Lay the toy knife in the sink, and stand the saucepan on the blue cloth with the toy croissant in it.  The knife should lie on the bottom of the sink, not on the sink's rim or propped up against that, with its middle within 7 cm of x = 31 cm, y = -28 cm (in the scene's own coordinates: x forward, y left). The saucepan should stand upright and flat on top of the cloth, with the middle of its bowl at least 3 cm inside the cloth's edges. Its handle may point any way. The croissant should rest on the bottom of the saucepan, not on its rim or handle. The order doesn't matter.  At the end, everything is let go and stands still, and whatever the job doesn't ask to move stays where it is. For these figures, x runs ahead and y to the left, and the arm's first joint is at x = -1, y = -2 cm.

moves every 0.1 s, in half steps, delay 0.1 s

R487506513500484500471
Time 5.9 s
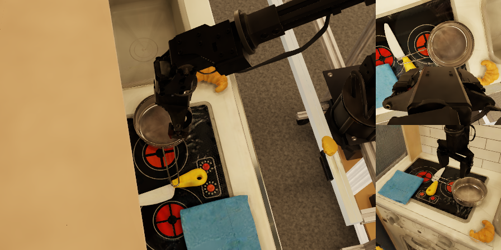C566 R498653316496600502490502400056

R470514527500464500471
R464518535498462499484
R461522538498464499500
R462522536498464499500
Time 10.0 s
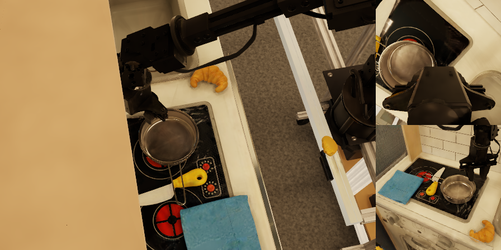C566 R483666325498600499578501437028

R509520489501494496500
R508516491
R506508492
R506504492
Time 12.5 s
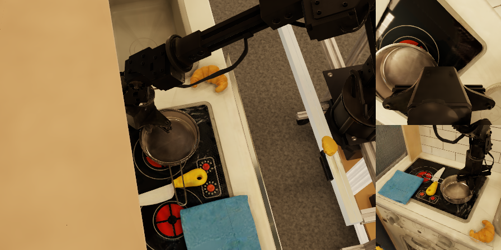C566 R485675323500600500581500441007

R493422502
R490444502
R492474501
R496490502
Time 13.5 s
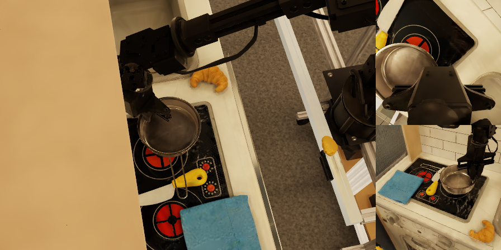C566 R485665323502600499580498440007

hold
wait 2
R518500476500512500494
R535502454500526500494
R529502462500514500494
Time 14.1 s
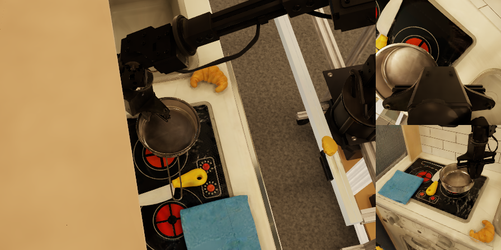C566 R485664323501600499577499436007

R532502451500510500494
R542504444498524499494
R540504445498518499494
R538504441500516500494
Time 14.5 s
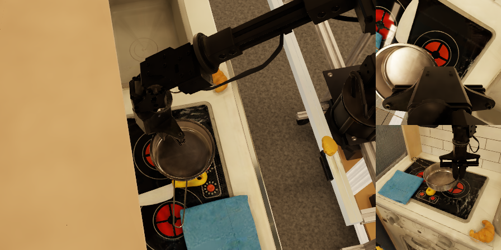C566 R493664314502600500563499422007

R547504437500524500494
R541504441500518500494
R541506441500518500494
R545508439500524500494
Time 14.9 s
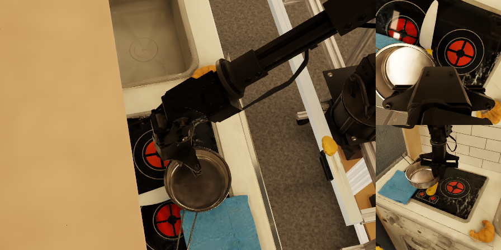C566 R500664304501600500547499412007

R543508445500516500494
R541512448500514500494
R539516449500518500494
R535518454500516500494
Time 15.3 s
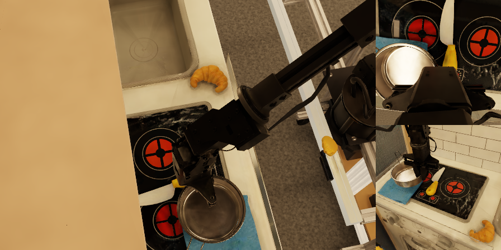C566 R507666294501600500530500405007

R528516466500510500494
R521522481501508498494
R516528487500506497494
R513526490501506498494
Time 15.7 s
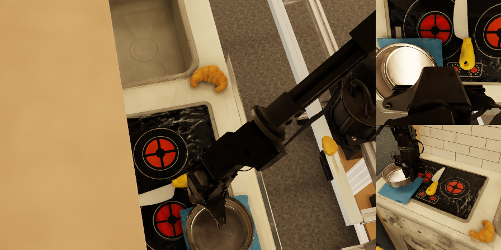C566 R510668288499600499521499402007

R513524490501506498494
R513522490501504498494
R512516495
R510516498
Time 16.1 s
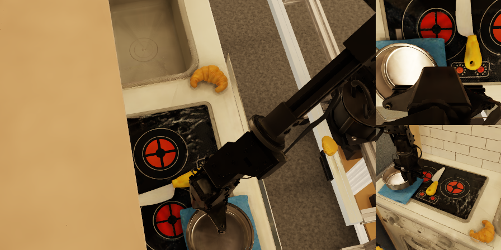C566 R511671287500600499516500401007

R508518496
R508522499
R508518499
R510512498
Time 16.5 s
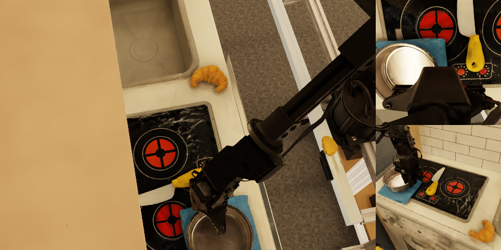C566 R511673287499600499516500401007

R507506498
R507506498
R508508496
R510508498
R507504498
R507506501
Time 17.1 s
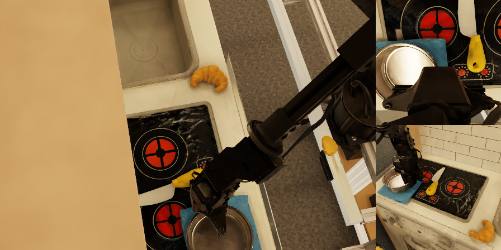C566 R511673287499600499516499401007

R506504499
R504504501
hold
R503502500
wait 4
R502502501500500500520
R502502501500500500520
R497498500499500502514
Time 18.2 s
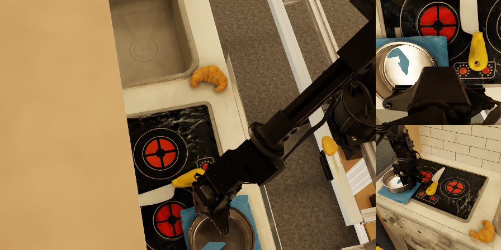C566 R513675287501600500517500401018

R490492500
R493494499
R493496499
R494498501
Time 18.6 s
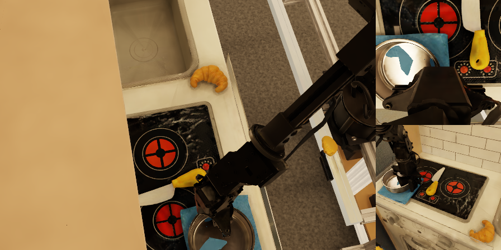C566 R513675287501600501517500401026

R490470500
R483444499500498500500
R470426517499492502517
R463424539497488503517
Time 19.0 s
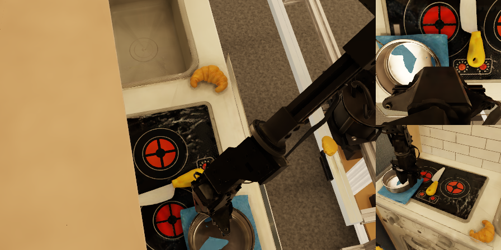C566 R512669287502600501520501402030

R459466552497492503509
R459504552499494502500
R466516544500496500500
R474516535500498500500
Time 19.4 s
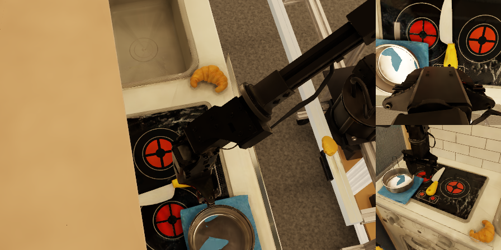C566 R505663295501600500528500404042

R483520520499498502500
R490524510
R496524507501498498500
R498520506
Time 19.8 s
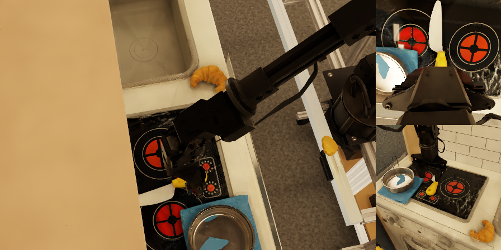C566 R502667298500600499530500405042

R498518506500498500500
R499518507
R501518508500498497500
R501518506
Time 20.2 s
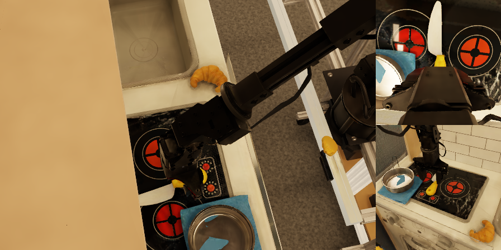C566 R501670299499600499532500405042

R501514506
R502508504
R502504504
R503504503
